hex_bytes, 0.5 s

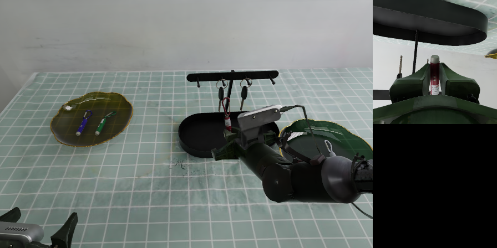R 103 420 379, -25 42 87, -95 8 -31, 13. L -257 402 164, 7 36 93, -100 -3 9, 100. Camera 527, -1 71 70, 100 1 0

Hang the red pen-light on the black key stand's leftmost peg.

7769E299990C598888FFF800800800800800800000
